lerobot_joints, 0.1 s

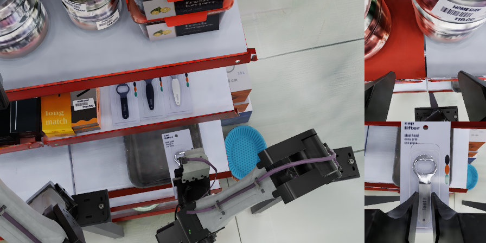R joints 106 113 67 -59 56 113, 37 10 346, 84 8 -54, 6 -100 -7, 18. L joints 32 65 115 -87 28 20, 187 349 733, 85 -1 -53, -3 -100 -2, 87. Camera -152 52 1430, 28 -5 -96, -18 -98 0
{"right_j1.pos": 106.0, "right_j2.pos": 113.3, "right_j3.pos": 66.9, "right_j4.pos": -59.2, "right_j5.pos": 56.2, "right_j6.pos": 113.3, "right_grip.pos": 20, "left_j1.pos": 32.2, "left_j2.pos": 64.5, "left_j3.pos": 115.0, "left_j4.pos": -87.5, "left_j5.pos": 27.6, "left_j6.pos": 20.4, "left_grip.pos": 100}

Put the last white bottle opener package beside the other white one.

{"right_j1.pos": 100.5, "right_j2.pos": 102.0, "right_j3.pos": 65.2, "right_j4.pos": -66.6, "right_j5.pos": 55.9, "right_j6.pos": 107.3, "right_grip.pos": 0, "left_j1.pos": 32.2, "left_j2.pos": 64.5, "left_j3.pos": 115.0, "left_j4.pos": -87.5, "left_j5.pos": 27.6, "left_j6.pos": 20.4, "left_grip.pos": 100}
